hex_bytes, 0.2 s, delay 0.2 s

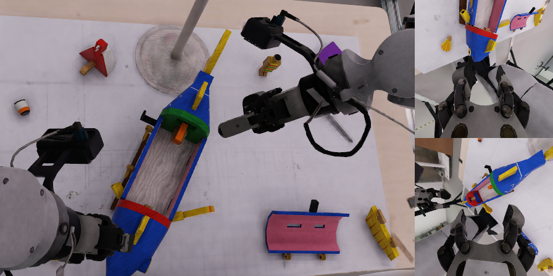R 216 628 215, -66 74 -14, 61 63 48, 89. L 46 633 47, 51 86 -1, 86 -51 -7, 48. Camera 852, 26 92 28, 96 -27 0

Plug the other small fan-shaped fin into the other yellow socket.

7B17CA87583A7CC8184177B06AC85C8606DB80F986
